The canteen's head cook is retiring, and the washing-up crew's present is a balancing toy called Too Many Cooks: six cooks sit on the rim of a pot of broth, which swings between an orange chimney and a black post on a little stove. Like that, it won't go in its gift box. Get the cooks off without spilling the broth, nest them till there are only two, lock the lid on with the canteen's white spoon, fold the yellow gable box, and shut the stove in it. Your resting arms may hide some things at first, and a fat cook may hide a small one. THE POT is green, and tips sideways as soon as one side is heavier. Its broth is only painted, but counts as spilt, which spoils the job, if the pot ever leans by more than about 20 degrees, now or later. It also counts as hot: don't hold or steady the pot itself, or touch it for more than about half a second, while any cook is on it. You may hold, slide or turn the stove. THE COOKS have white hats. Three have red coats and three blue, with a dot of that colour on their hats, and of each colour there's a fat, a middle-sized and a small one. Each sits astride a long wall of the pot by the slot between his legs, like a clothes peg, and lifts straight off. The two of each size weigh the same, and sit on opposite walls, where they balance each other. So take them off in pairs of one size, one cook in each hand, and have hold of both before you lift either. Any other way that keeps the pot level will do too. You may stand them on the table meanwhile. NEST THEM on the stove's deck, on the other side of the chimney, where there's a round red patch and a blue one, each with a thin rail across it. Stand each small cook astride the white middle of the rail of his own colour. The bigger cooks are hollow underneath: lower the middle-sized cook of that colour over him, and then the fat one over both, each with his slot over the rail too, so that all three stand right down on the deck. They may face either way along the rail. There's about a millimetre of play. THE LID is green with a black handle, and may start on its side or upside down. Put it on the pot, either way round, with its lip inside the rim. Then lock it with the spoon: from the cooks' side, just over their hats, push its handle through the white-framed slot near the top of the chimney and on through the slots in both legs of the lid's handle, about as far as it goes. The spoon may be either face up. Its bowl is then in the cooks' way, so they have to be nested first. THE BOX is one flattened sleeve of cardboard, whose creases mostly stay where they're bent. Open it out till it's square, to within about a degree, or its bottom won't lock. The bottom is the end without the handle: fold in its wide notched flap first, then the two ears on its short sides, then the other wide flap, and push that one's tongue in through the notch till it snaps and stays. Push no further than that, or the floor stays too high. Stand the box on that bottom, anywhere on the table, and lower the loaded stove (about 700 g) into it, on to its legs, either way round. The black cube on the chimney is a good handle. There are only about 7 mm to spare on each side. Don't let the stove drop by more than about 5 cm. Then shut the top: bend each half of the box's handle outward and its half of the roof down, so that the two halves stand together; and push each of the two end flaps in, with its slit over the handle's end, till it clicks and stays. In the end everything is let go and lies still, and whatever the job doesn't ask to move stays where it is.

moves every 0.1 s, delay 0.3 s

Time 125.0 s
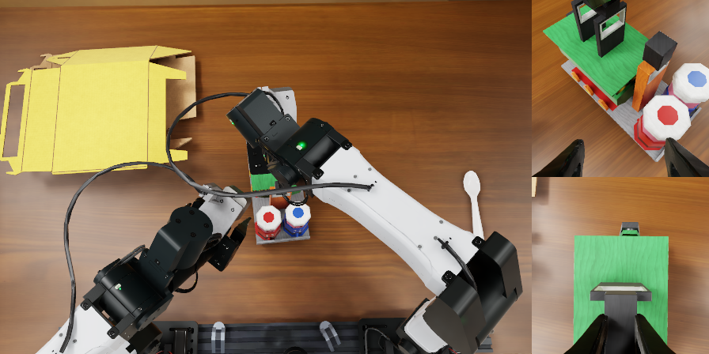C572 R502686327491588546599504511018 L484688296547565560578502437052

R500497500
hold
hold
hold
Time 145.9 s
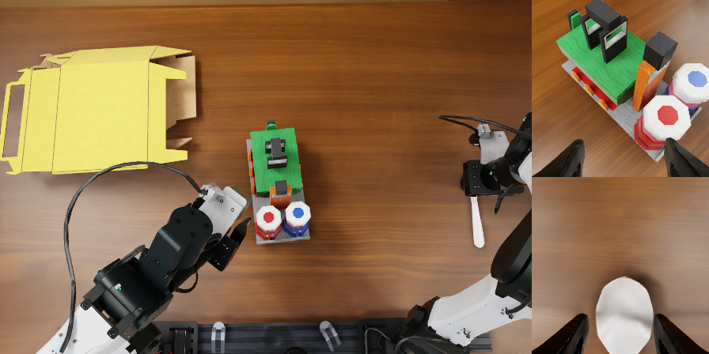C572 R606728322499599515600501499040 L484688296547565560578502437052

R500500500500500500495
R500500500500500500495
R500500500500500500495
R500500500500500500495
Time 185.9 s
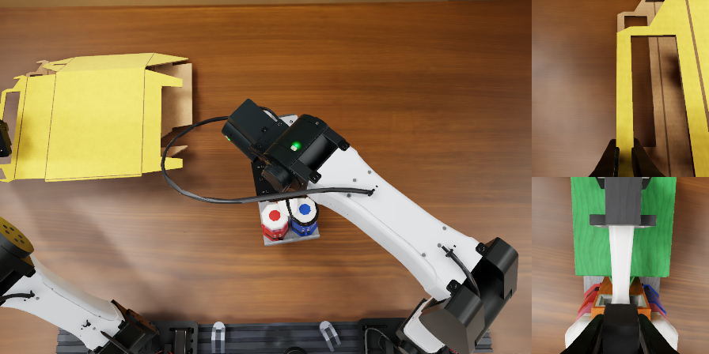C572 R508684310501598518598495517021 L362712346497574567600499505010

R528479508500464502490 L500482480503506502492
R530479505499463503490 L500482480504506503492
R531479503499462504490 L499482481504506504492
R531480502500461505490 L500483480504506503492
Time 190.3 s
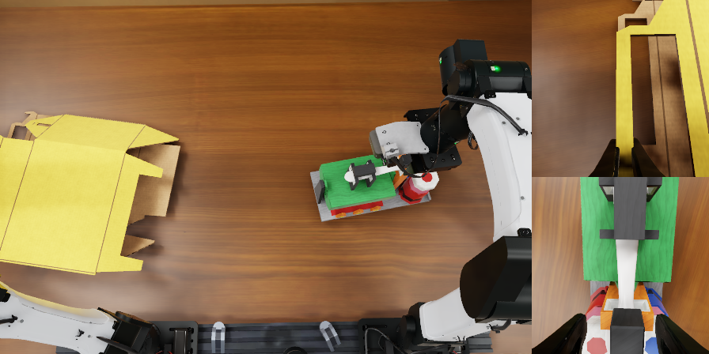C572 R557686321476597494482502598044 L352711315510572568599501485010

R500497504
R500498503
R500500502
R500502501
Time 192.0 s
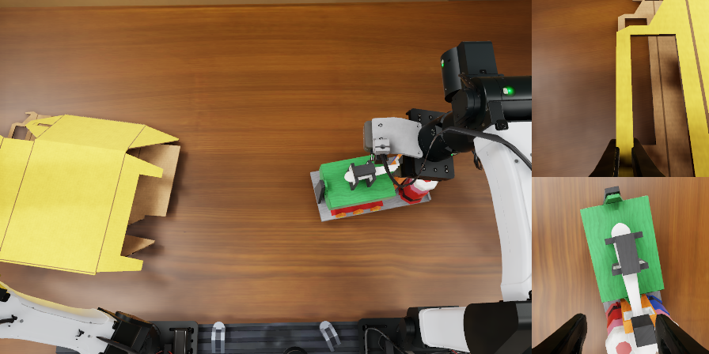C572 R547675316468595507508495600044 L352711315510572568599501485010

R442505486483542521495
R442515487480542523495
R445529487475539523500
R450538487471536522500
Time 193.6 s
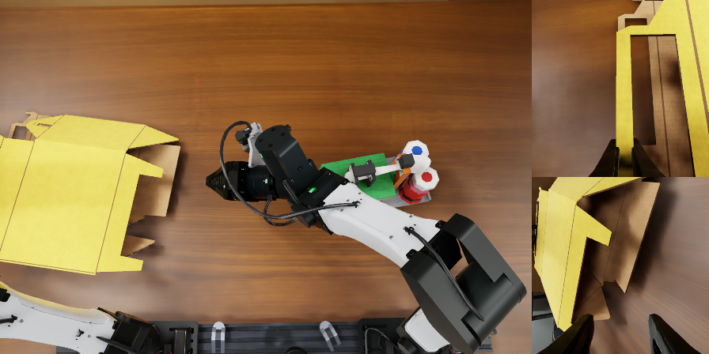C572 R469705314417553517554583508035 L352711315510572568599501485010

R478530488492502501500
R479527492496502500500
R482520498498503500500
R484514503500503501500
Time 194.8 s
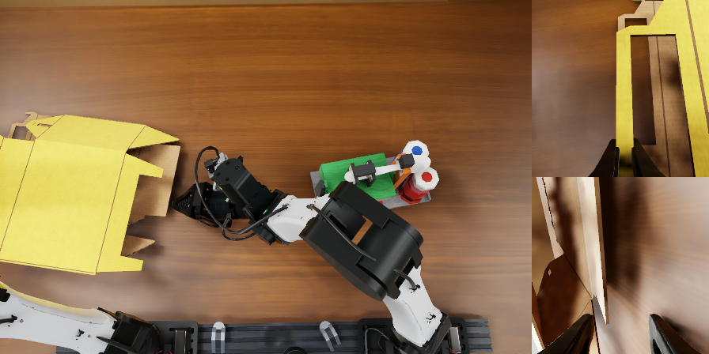C572 R452726308414550510549586490035 L352711315510572568599501485010

R501499507501503500500
R501499507501503500500
R501499507501503500500
R501499507501503500500
R502499506
R501499505
R501499503
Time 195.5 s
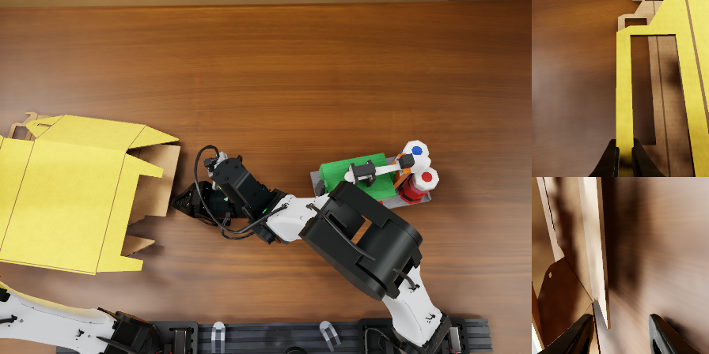C572 R452725309414550511549586490035 L352711315510572568599501485010

hold
hold
hold
R493499503501500502500
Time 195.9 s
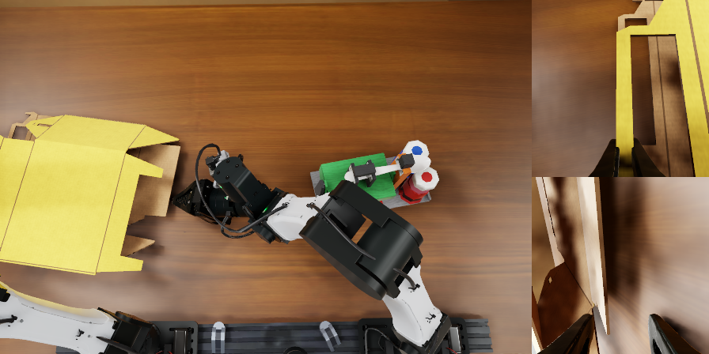C572 R453726310415551513550586489035 L352711315510572568599501485010

R486500505502500503500
R482502505502499503500
R481504502
R481502500
R480499498
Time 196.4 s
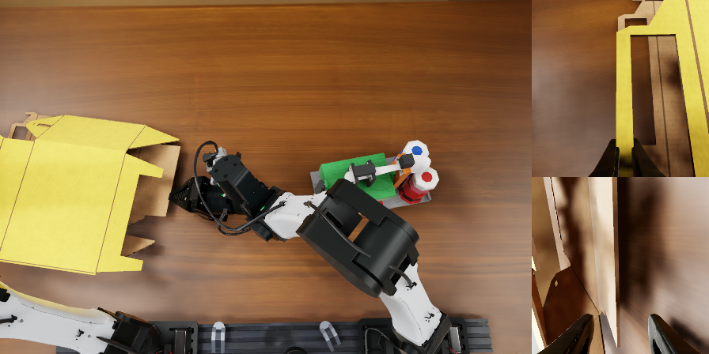C572 R450725313413548514547588491035 L352711315510572568599501485010

R482491495500499500489
R485484494500499501489
R488483495500499501487
R487480495501499502491
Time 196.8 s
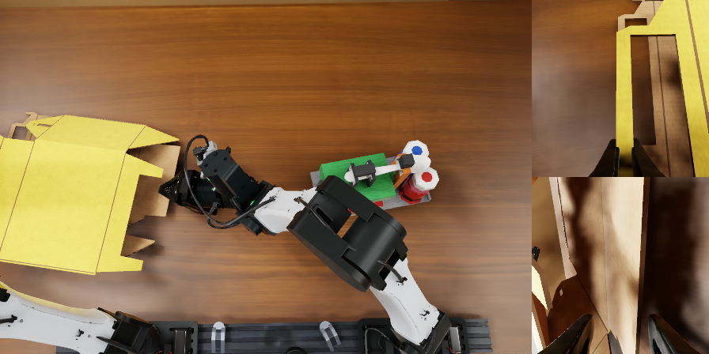C572 R445724316413546516545589492033 L352711315510572568599501485010

R489484494501498501500
R492489493
R494493493500498501500
R495496493
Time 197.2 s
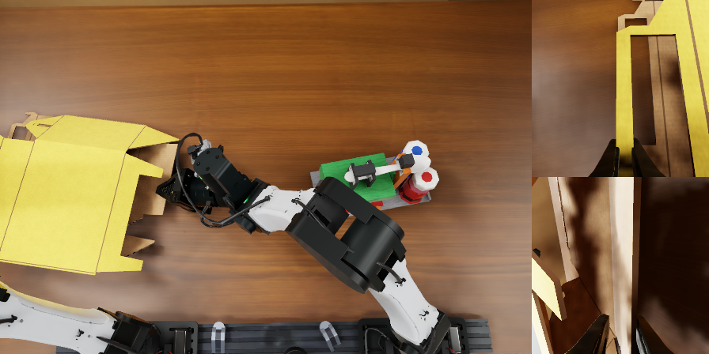C572 R443723316413547516546588490017 L352711315510573568599501485010

R495496493
R495496493
R495496493
R495496493
R495496493
R497496495
R498496498
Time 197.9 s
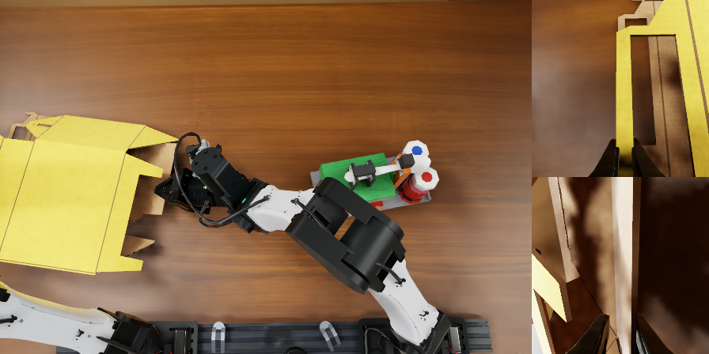C572 R442723316413548515546588490017 L352711315510573568599501485010

R499497500
R499497500
R500497501
R500497501
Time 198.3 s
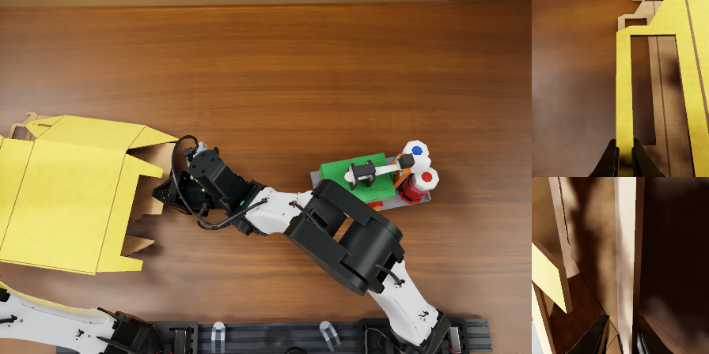C572 R441722314413547514546588491017 L352711315510573568599501485010

R500497501
R500497501
R500497501
R500497501
R500497501
R500498501
R500498501
R500498500
R500498501
R500498501
R500498501
R500498500
hold
hold
R500498500500500500484
R499498500500500500484
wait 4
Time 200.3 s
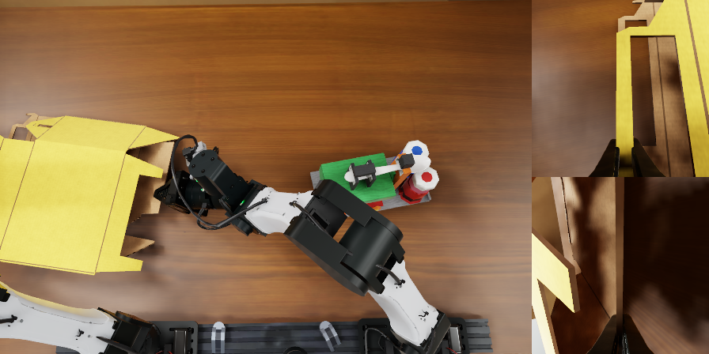C572 R441722314413547514546588491003 L352711315510573568599501485010

hold
hold
L499493507
L499486514499500499492
L498480518
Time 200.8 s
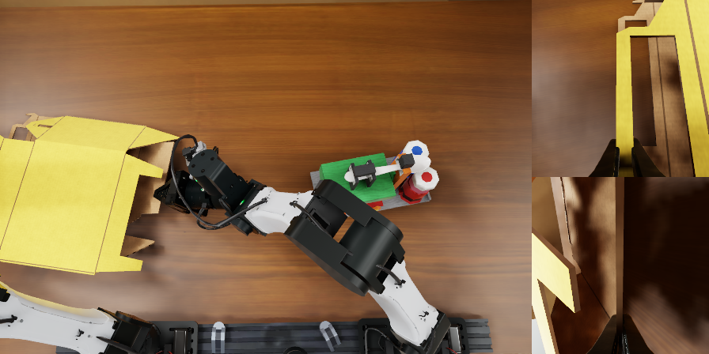C572 R441722314413547514546588491003 L352711315510573568599501485010

R502503499 L499478522
R503506498 L500479523
R503508496 L499479523500497499492
R502508496 L499479524500496500492
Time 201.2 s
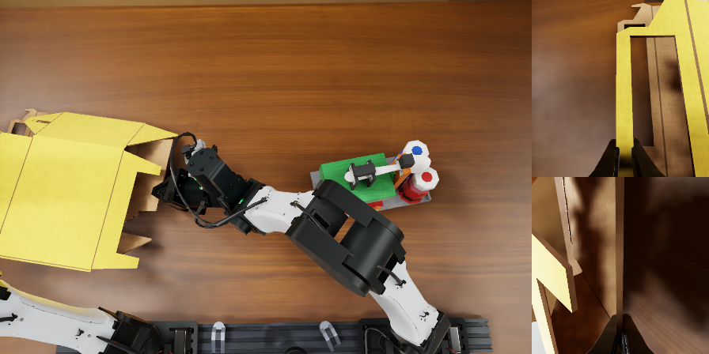C572 R440720316413546516545589490003 L352706318511573568598501482010

R502508496 L500479524500496500492
R502508496 L502480525500496500492
R502507496 L503481525500496500492
R502507496 L502486522500496499492
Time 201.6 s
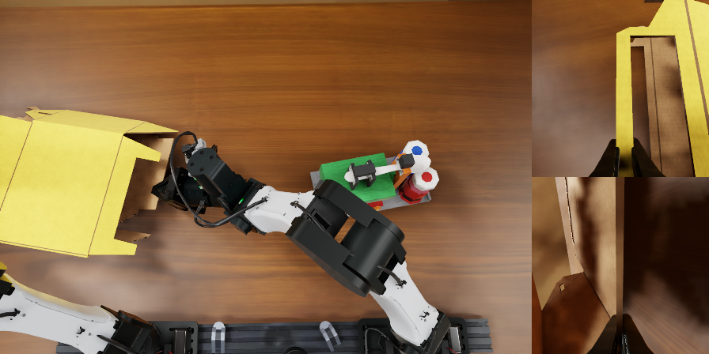C572 R440720316413546516545589490003 L353700325511573568598502482010

R502507496 L501490518499496499492
R502507496 L501494515499497499492
R502507496 L501496513499497499492
R502507497 L503497513
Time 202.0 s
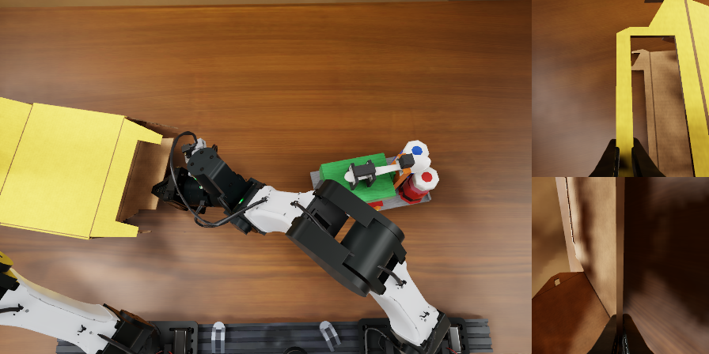C572 R440720316413546516545589491003 L354696332510572568598502483010

R502506497 L505497513
R501505498 L503496511
R500504498 L502497508
R499503499 L500497506
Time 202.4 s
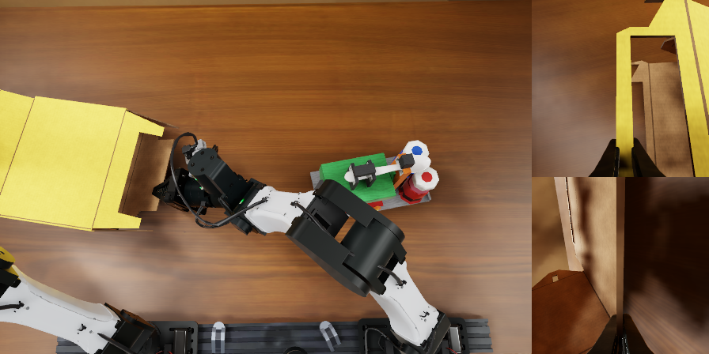C572 R441720315413546515545589491003 L355696334511573568599501483010

R499502499 L500497505
R499502499 L500497505
R499502499 L500497505
R499502499 L500497504
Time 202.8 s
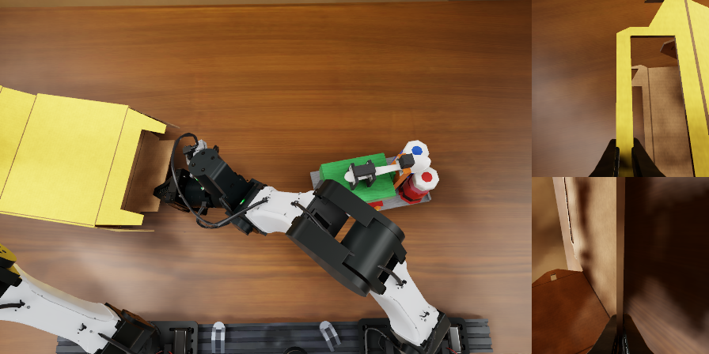C572 R441721315413547515546588491003 L356696335511573568599501483010

L499497502
L498497500
L497497499
L497497499
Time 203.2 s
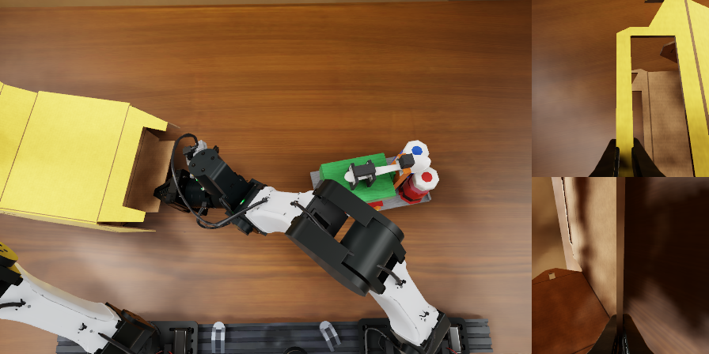C572 R441721315413547515546588491003 L356696336511573568599501484010

L497497499
L498497499
L498497499
L498498499
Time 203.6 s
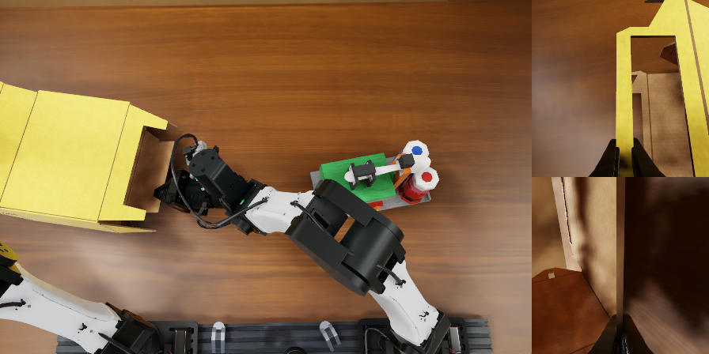C572 R441721315413547514546588491003 L356696337510573568599500485010

L498498499
L498498499
R500500502 L498498499
R500500502 L499498499
R501500502 L499498499
R501500503
R501500502
R501500502
R501500502
R501500502
R501500502 L500499501
R501500502 L501499503
L500499504
L500499504
L500499504
L500500503
L500500502
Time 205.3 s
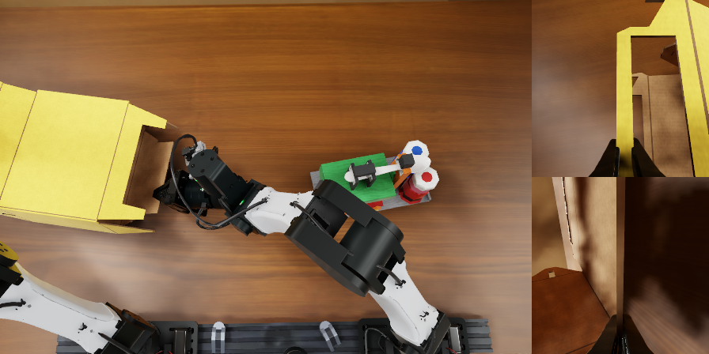C572 R441721314413547514546588491003 L356695337509573567599501485010

L500500502
L500500502
L500500502
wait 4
L500501502
L500501502
L500501503
L500501503
L500502503
L500503502
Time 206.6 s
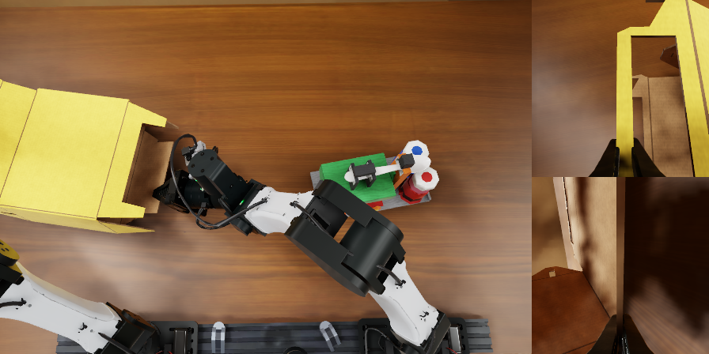C572 R441721314413546514546589491003 L356695338509573567599501485010

L499503501
L499503501
L499503501
L499503501
L500503501
L500502500
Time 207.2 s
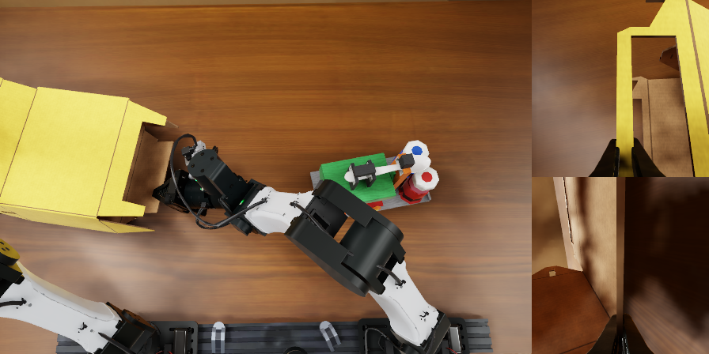C572 R441721314413546514545589491003 L356694338509573568599501485010

L500502500
R500501500500500499520 L500502500
R500501500500500499520 L501502500
R511503503500501498520 L502503499
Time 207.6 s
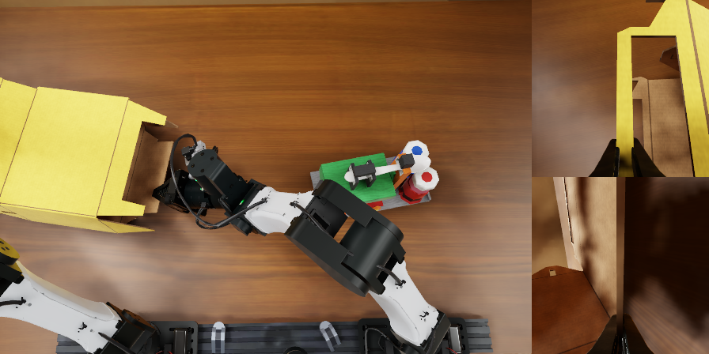C572 R441721314413546514545589491003 L356695338509573568599501485010

R522505506499503496507 L507508496498502498492
R529501502499502496505 L507508496498502498492
R530487504 L506508496
R530479501 L506508497
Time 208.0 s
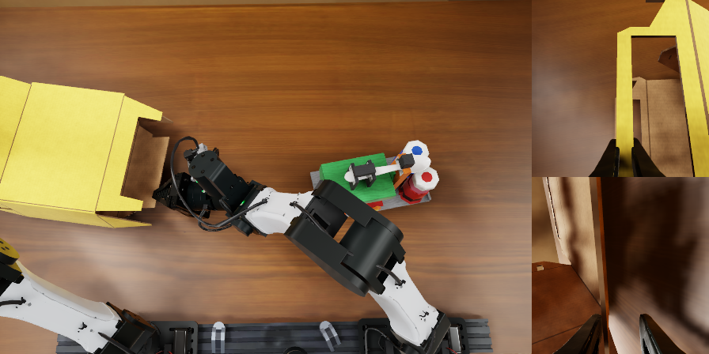C572 R443725313415551513550586489026 L354693339507572569599503487010

R527473498501500503500 L505507497
R512449496501497506489 L504507498
R497425495502493510489 L504505498
R485408487502490514485 L503504499
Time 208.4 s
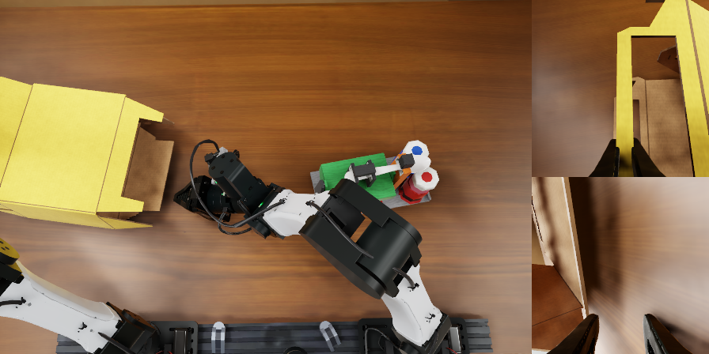C572 R456727312419556514555582486029 L355694339508572568599502486010

R480403481502488516490 L502503499
R474420483501489514493 L501502499
R470438485500490512500
R461458487499491511500
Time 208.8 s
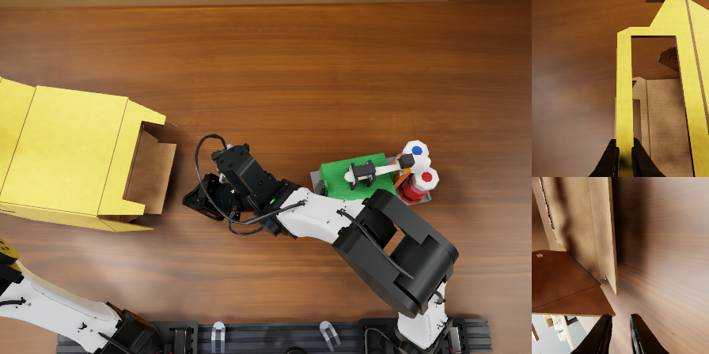C572 R457712308417555507554583486009 L356695339509573568599501485010

R456470489498493510500
R455481491498494508496
R458487492497495507500
R467484496498497507500
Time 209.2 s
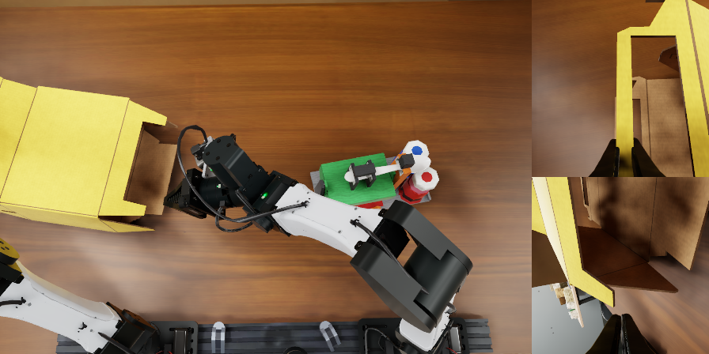C572 R448701304412548499548587491004 L356695339509573568599501485010

R474480498499498507500
R482473499500498507500
R486467500501499508500
R489469500501499507500
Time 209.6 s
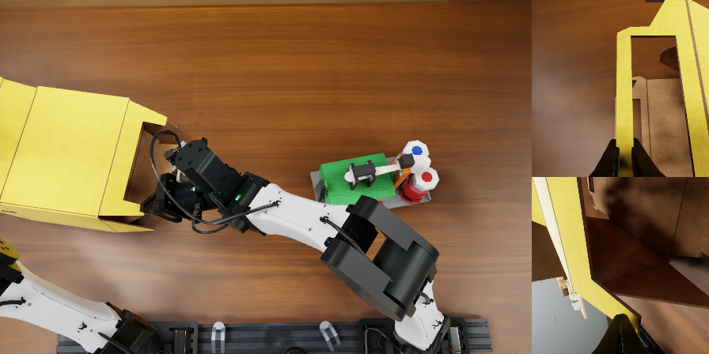C572 R439703302412547495548587490000 L356695339509573568599501485010

R490472499501499507500
R490472499501499507500
R490473499501499507500
R490473499501499507500
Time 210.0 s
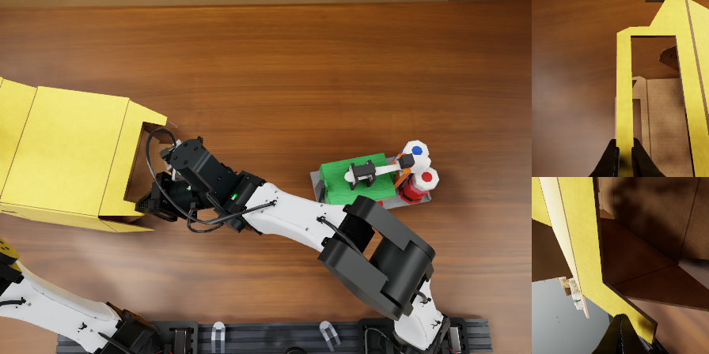C572 R438702302412546495547588490000 L356695339509573568599501485010

R490473499501499507500
R492476499501498505500
R495482499500499504500
R498488499
R500493499
R501493500
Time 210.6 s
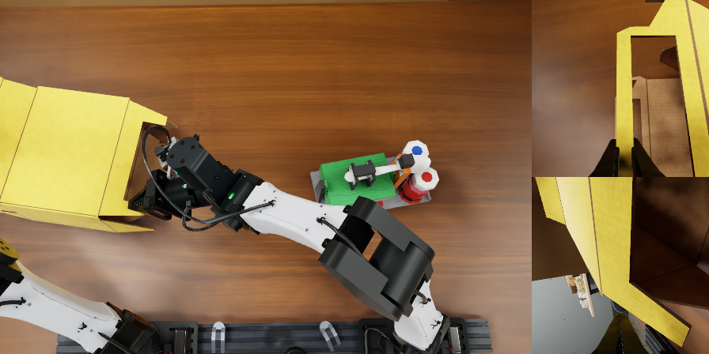C572 R435697302410542494543590491000 L356695339510573568599501485010

R501494500
R500496500
hold
hold
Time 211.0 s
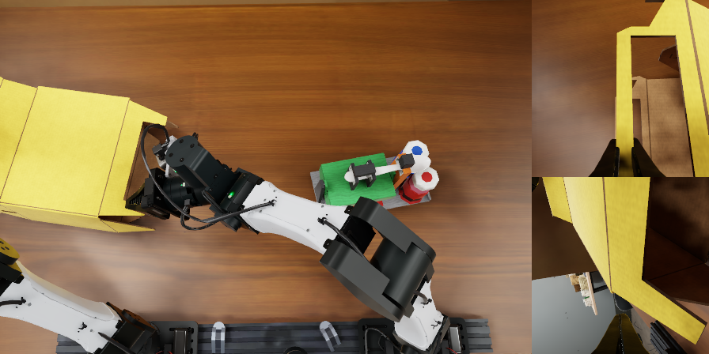C572 R435695302409541494542590490000 L356695339509573568599501485010

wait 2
R501516499500499499500
R502530497499498498500
R501541496498498498500
R501555495497498496500
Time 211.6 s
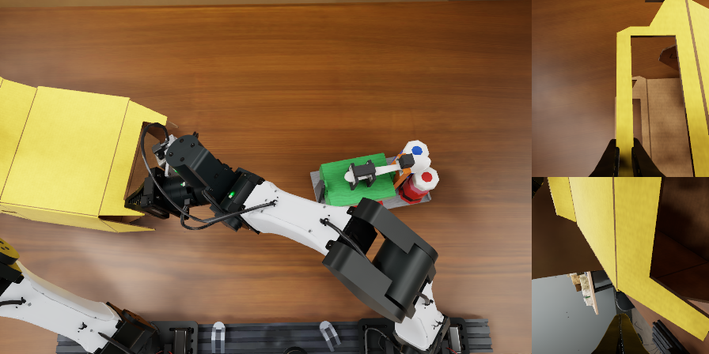C572 R435694302408540495540591491000 L356695339509573568599501485010

R496559497496499496500
R491552499496499497500
R487545499496499498500
R484539500497500499500
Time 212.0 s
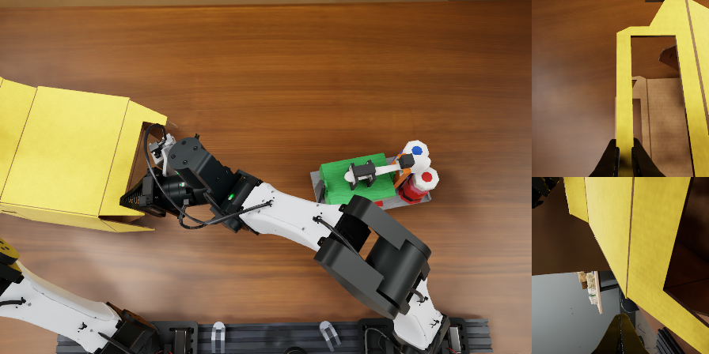C572 R433696303406534495534594495000 L356695339509573568599501485010

R482532501497500500500
R483532500496500498500
R484533500496501497500
R483532501497501497500
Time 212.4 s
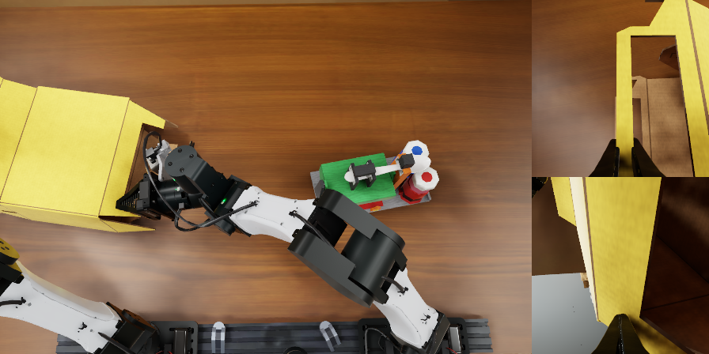C572 R428702303405530494530595496000 L356695339509573568599501485010

R487530500497501497500
R492528499497501496500
R495527498497501496500 L503499501
R496525498498501496500 L503499501
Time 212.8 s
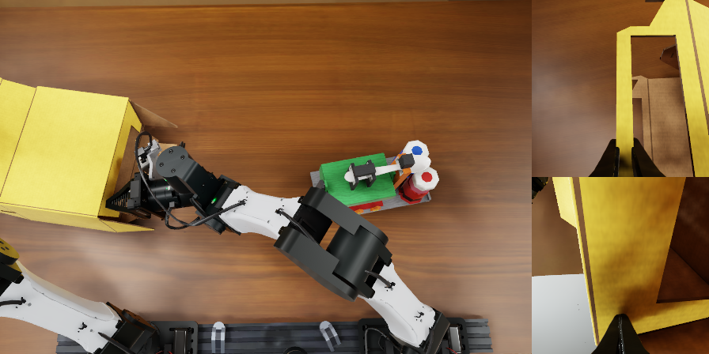C572 R423704304404527492527596496000 L355695338508573568599503486010

R496523499498501496500 L502499502
R496523499498501496500 L502499502
R498520499499501496500 L502499502
R500512501 L501499502
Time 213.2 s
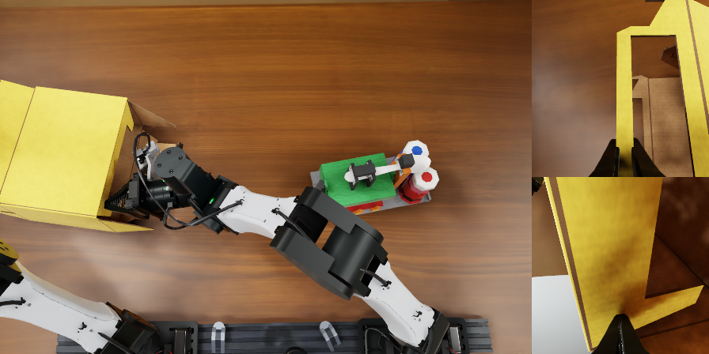C572 R422706304404528492528596494000 L355695338508573568599503486010

R501503504 L501499502
R501500504 L501499502
R501500504 L501498502
R501499504 L501499502
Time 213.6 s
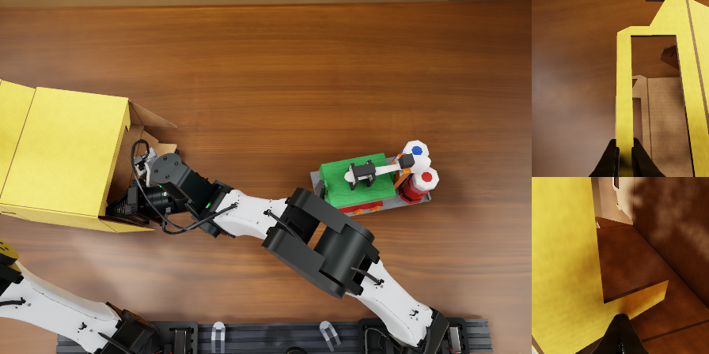C572 R421711302405530491531595493000 L356695338509573568599501486010

R501499503 L501499502
R501499503 L500499502
R501499502 L501499502
L500498502
L500499501
L500499501
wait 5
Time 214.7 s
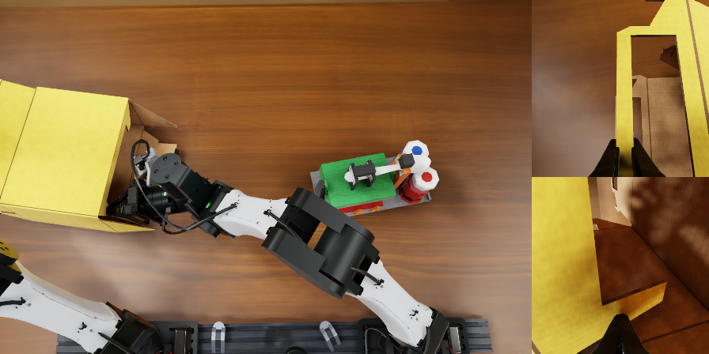C572 R421711303405531492532595493000 L356695338509573568599501486010

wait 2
R510499500500503499514
R521499499501505498507
R530498497502509496505
R533491496504513496500
R533487497508520496509 L498499499
R534490497510526494509 L498499499
R533496493511530492512 L498499499
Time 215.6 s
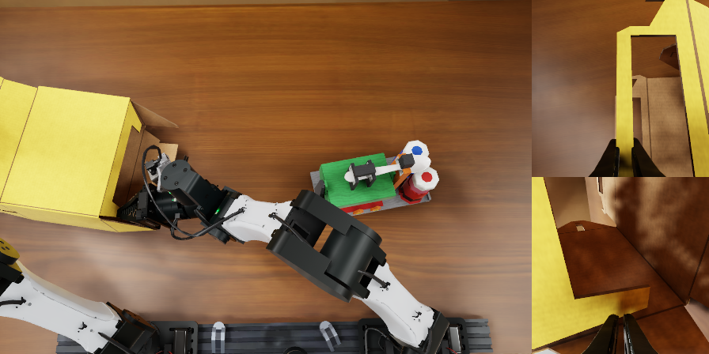C572 R429713302407536500535593492007 L356695339510573568599501485010

R533498493511532491508 L498499499
R526500486508528493505 L498499499
R520501477505523494500 L498499499
R511503465502515496500 L498499499
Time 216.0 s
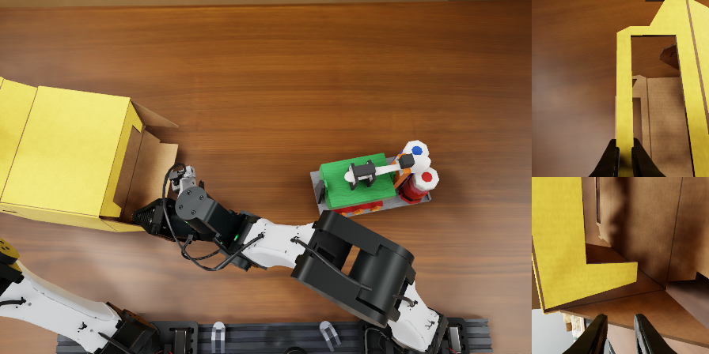C572 R437711299411540523540592495021 L356695339510573568599501485010

R506505457500510497500 L498499499
R497509474499507497500 L498499499
R491513491498506496500 L498499499
R484514507498505497500
